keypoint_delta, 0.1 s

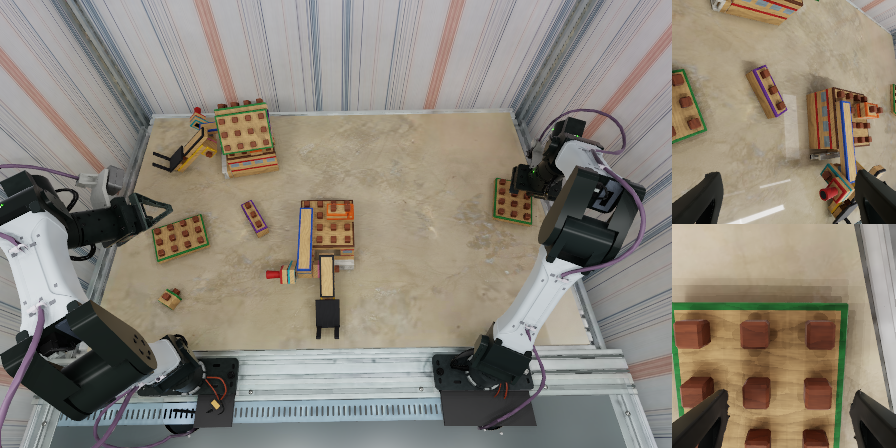R 480 806 549, 7 96 26, 97 0 -25, 62. L -350 615 369, 53 63 57, 77 -64 -2, 69. Camera 845, -1 87 49, 100 1 0

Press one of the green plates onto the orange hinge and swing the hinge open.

R498509501496500500504500497 L500500500504497500497503500
